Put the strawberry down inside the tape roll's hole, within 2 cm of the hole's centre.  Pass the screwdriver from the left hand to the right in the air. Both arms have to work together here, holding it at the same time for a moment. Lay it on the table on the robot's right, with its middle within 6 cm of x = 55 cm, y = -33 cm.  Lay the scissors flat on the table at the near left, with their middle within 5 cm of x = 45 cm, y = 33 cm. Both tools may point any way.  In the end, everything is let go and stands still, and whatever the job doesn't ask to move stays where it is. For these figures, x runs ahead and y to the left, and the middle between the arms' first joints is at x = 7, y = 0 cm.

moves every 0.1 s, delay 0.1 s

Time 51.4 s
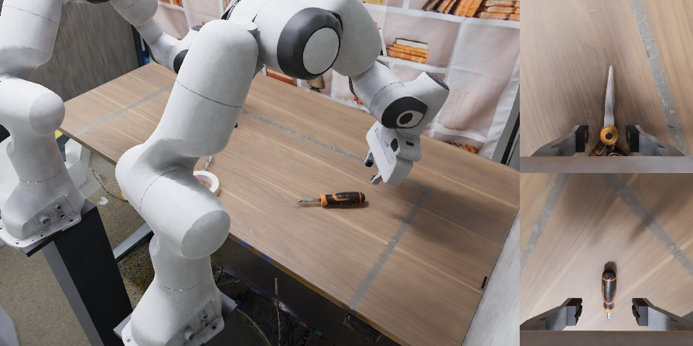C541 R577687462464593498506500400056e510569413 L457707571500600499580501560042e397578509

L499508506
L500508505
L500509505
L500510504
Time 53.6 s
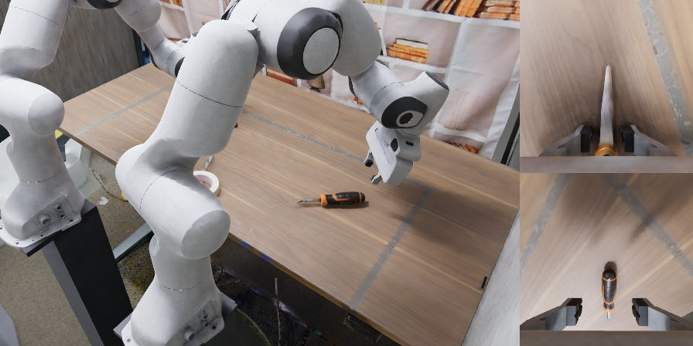C541 R577687462464593498506500400056e510569413 L457713572499600500581501559030e399582512

hold
hold
hold
hold
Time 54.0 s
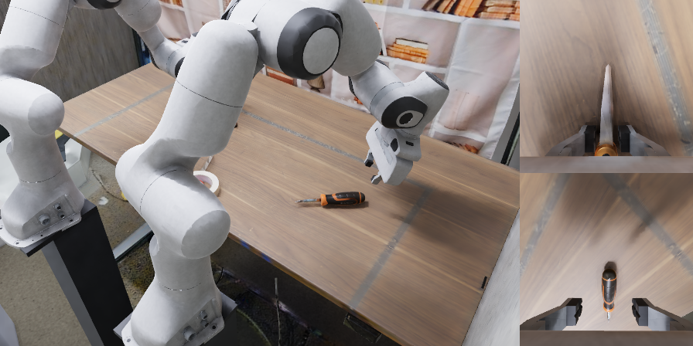C541 R577687462464593498506500400056e510569413 L457713572499600500581501559025e399582512

hold
L499499500500500500493
L500499500500500500493
hold
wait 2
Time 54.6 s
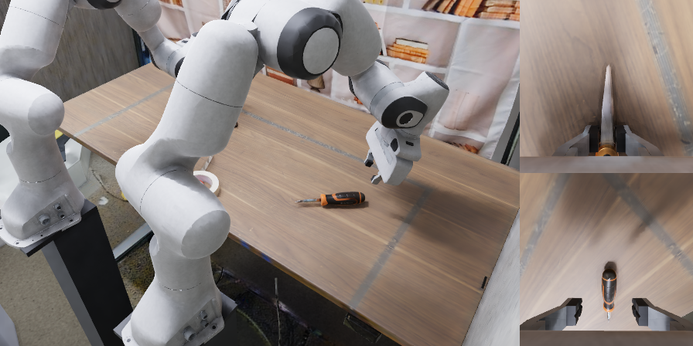C541 R577687462464593498506500400056e510569413 L457713572499600500581501559017e399582512

hold
L500499500500500500494
L500499500500500500494
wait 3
L500499500500500500494
L500499500500500500494
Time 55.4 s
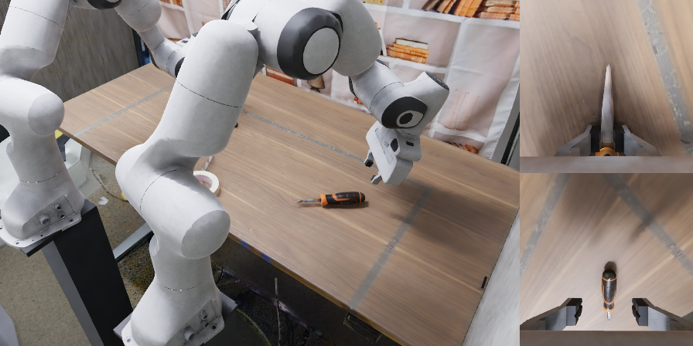C541 R577687462464593498506500400056e510569413 L457713572499600500581501559014e399582512

L500499500500500500495
hold
hold
hold
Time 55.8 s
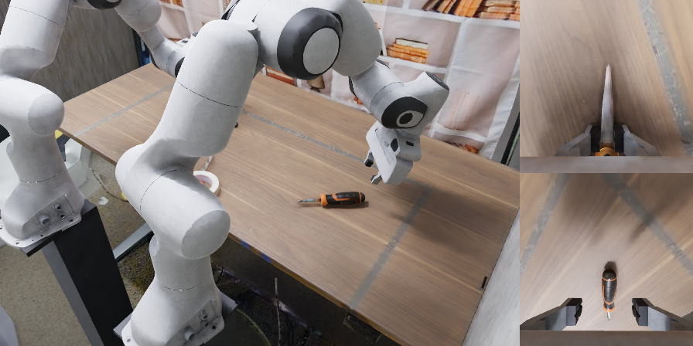C541 R577687462464593498506500400056e510569413 L457712572499600500581501559014e399582511

hold
L499494499
L499490499
L499477499
L498466497
L497457495
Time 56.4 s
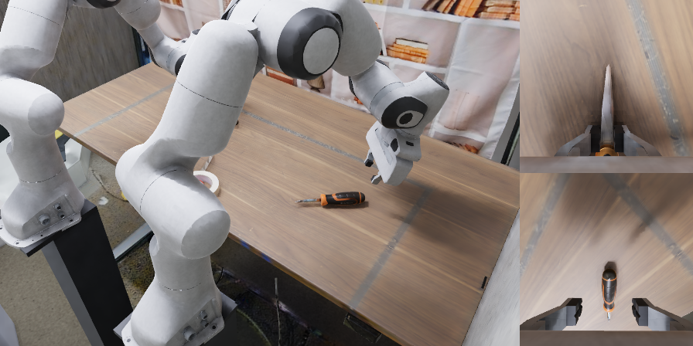C541 R577687462464593498506500400056e510569413 L458708574500600501581499558014e398579510

L496452492
L496460491
L495469490
L494484490
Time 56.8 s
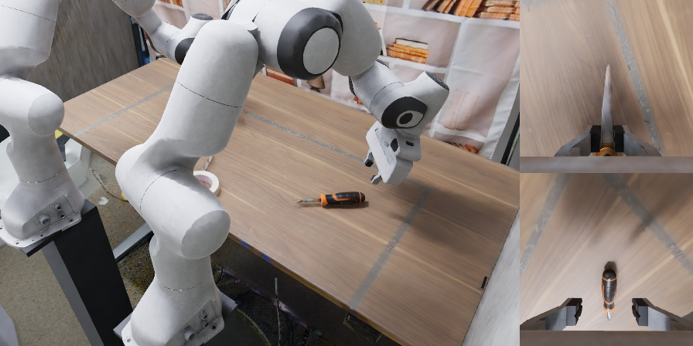C541 R577687462464593498506500400056e510569413 L459695574500600502581499558014e396573506

L494494490497499500490
L494500491497499500490
L495502492497500500490
L495501494
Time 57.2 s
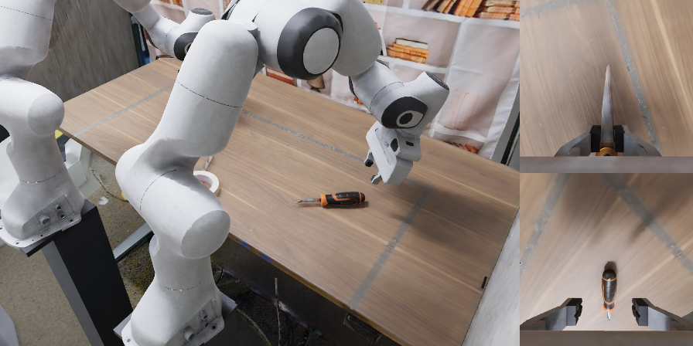C541 R577687462464593498506500400056e510569413 L458694573500600502581499559014e395571504

L496500495
L496500496
L497499497
L498499498
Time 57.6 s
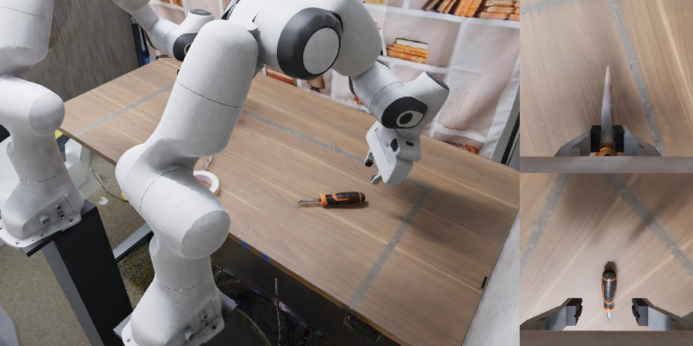C541 R577687462464593498506500400056e510569413 L457694572500600500581500558014e394571504

hold
hold
hold
hold
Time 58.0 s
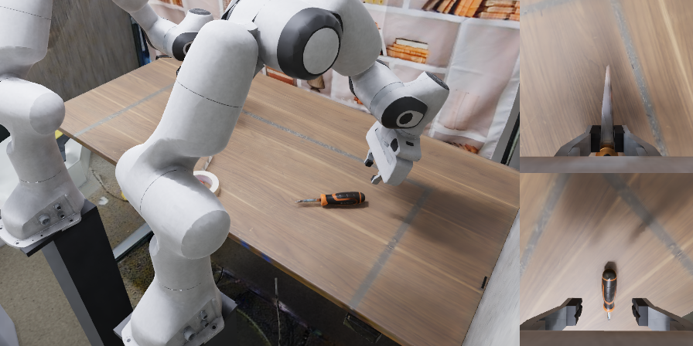C541 R577687462464593498506500400056e510569413 L457694572500600500581500558014e394570504

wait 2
L493500497
L486500494
L473499489
L463498485
L457496482
L454496480
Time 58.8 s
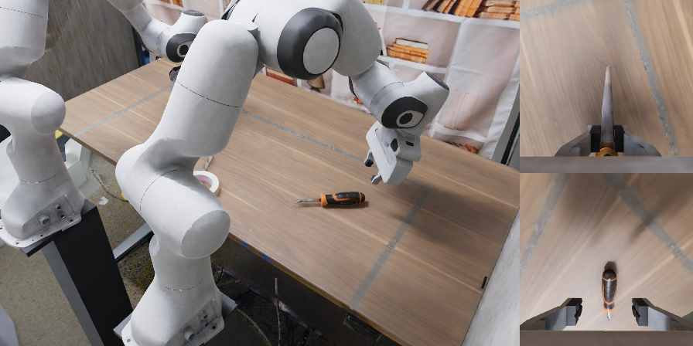C541 R577687462464593498506500400056e510569413 L450694569499600498581502558014e391568502

L453495479
L454495479
L465495484
L465495484
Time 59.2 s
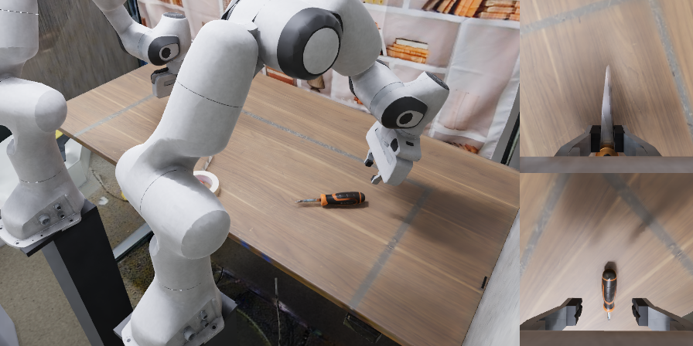C541 R577687462464593498506500400056e510569413 L436694563499600497581503559014e386562498

L464495484
L460495482
L467495486
L465495486503500499490
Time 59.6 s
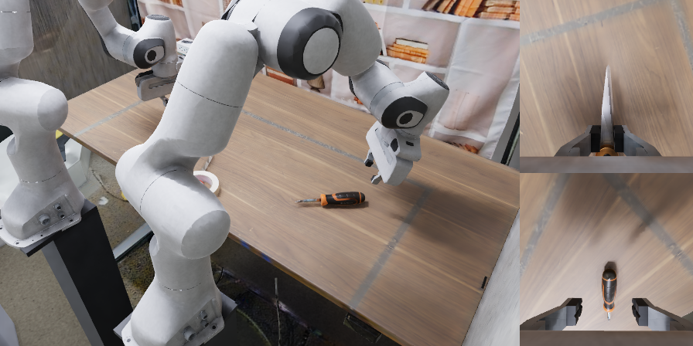C541 R577687462464593498506500400056e510569413 L425694558499600497581503559014e381558494

L464496485503500499490
L460497484503500499490
L468497487503500499490
L469505488503500499490
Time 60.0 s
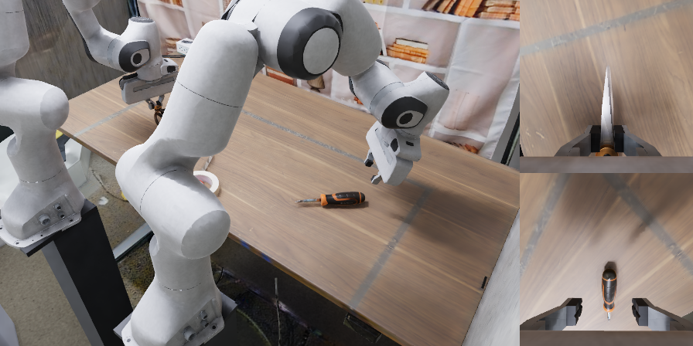C541 R577687462464593498506500400056e510569413 L412694552499600497581503559014e378555489

L471513489503500499490
L472519490503500498490
L478526493503501499490
L485532497503501499490
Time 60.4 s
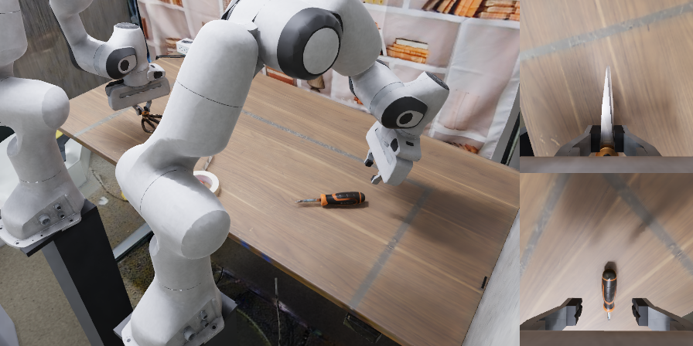C541 R577687462464593498506500400056e510569413 L404697548499600497580502560014e376554489

L494533502
L500532505
L504527506
L506523508
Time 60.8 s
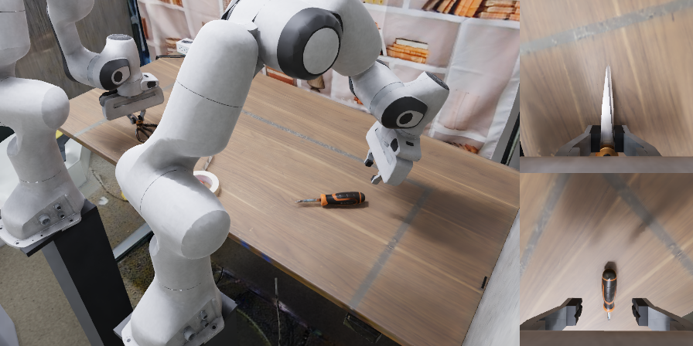C541 R577687462464593498506500400056e510569413 L400705545500600498580502559014e376558494

L507519510
L507516511
L507516510
L507516510
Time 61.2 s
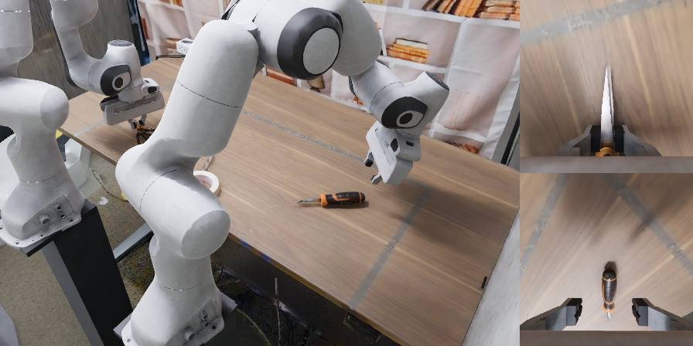C541 R577687462464593498506500400056e510569413 L400708545500600498581502559014e377560497

L506513510502500500524
L506510510502500500524
L506508510502500500521
L506507509
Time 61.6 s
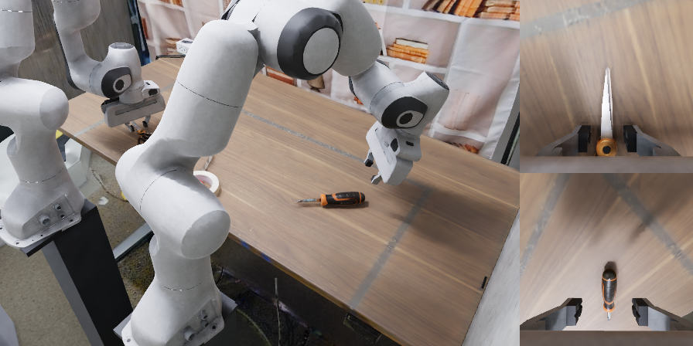C541 R577687462464593498506500400056e510569413 L400710545500600498581502559039e378561499

L505507508
L505507508
L505500507
L504492505
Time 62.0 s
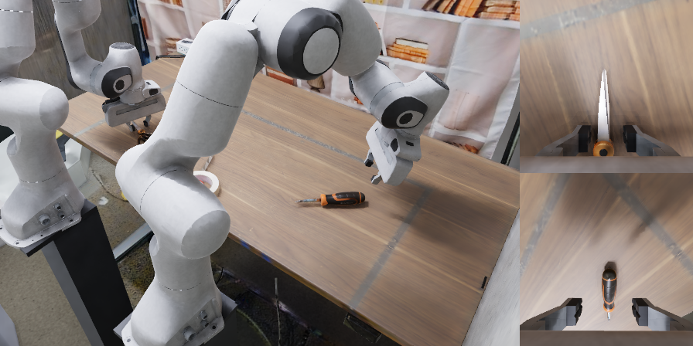C541 R577687462464593498506500400056e510569413 L401710546500600499581501558037e378561499

L503473503
L501455501
L500439498
L497428496
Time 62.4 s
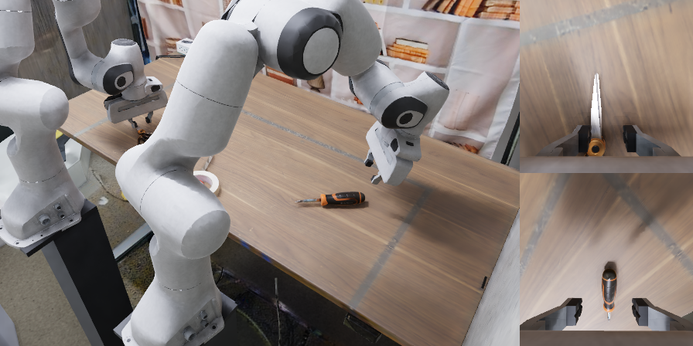C541 R577687462464593498506500400056e510569413 L403704549500600500581500559037e377559495

L495436493
L492448489
L492468487
L492483487
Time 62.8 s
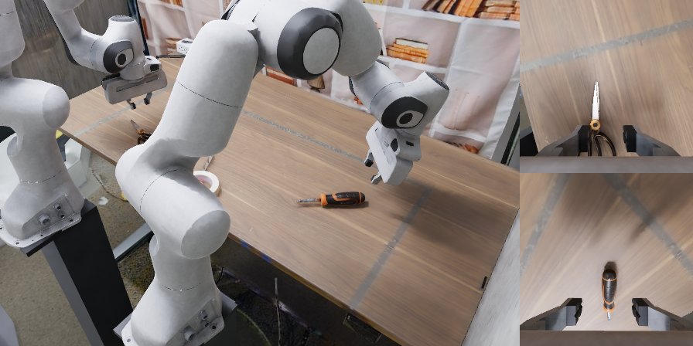C541 R577687462464593498506500400056e510569413 L403689550499600501580500560037e374552483

L493492488
L494495489
L495495490
L496495493
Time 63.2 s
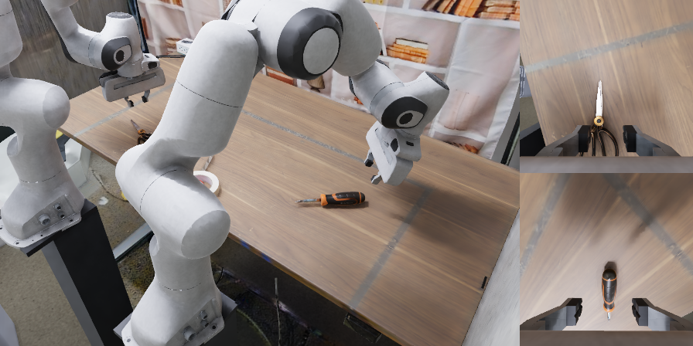C541 R577687462464593498506500400056e510569413 L402688549500600500580501559037e374550479

L497494495
L499496498
L500498499
hold
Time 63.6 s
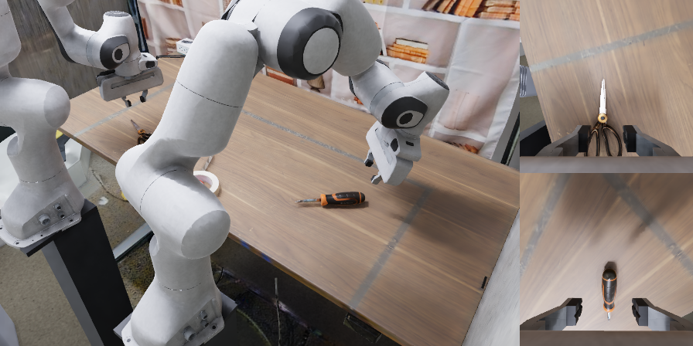C541 R577687462464593498506500400056e510569413 L401686547500600500581501559037e373550477

hold
hold
hold
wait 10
L501500502
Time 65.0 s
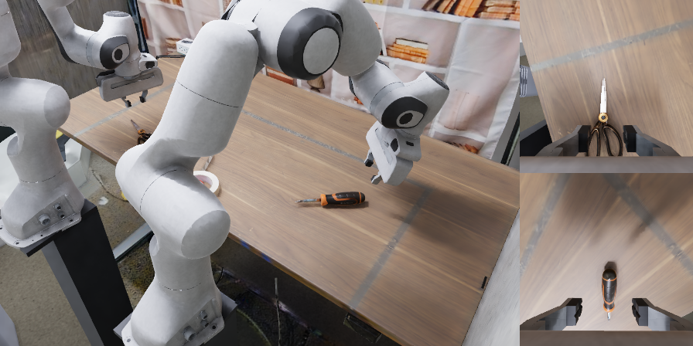C541 R577687462464593498506500400056e510569413 L401687547500600499581501559037e373549477

L501499502
L501499502
hold
hold
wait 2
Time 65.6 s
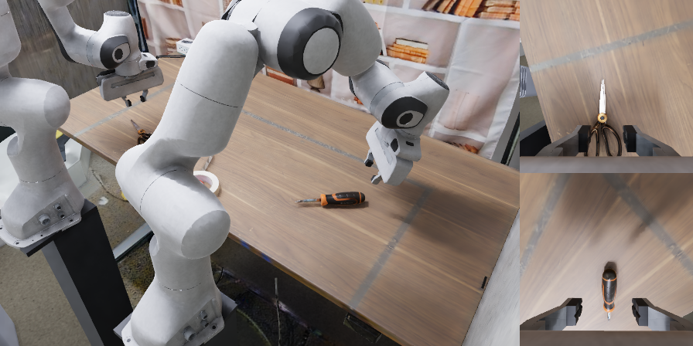C541 R577687462464593498506500400056e510569413 L402687547500600499581501559037e373550477

hold
hold
hold
hold
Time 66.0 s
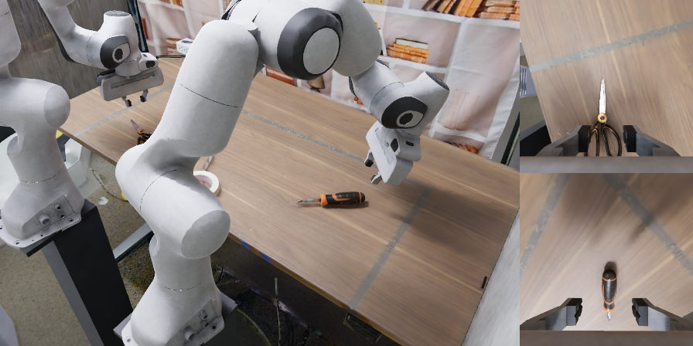C541 R577687462464593498506500400056e510569413 L402687547500600499581501559037e373550477

hold
hold
hold
hold
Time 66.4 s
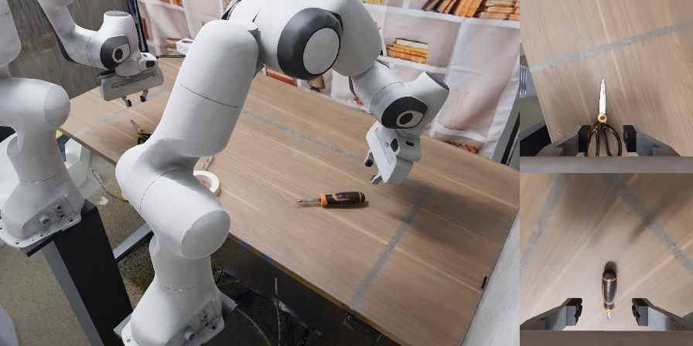C541 R577687462464593498506500400056e510569413 L402687547500600499581501559037e373550477

hold
hold
hold
hold
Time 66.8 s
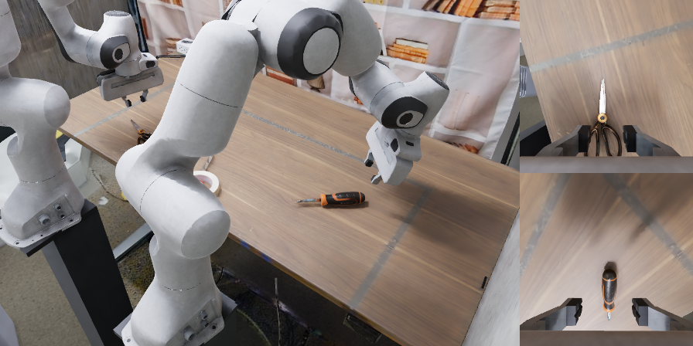C541 R577687462464593498506500400056e510569413 L402687547500600499581501559037e373550477

done
